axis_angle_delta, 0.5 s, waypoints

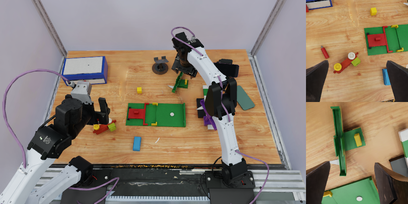R 490 -138 115, 41 -18 -89, -43 -90 -2, 70. L 206 233 257, 87 -18 -46, -16 -98 7, 90. Camera -196 -4 958, 52 2 -85, 1 -100 -2

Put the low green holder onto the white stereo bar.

right position: 1.6 2.0 -1.8; rotation: -0.45 -0.65 0.61 3.6; gripper: 7.1
left position: 0.0 0.0 0.0; rotation: -0.51 -0.79 -0.34 0.1
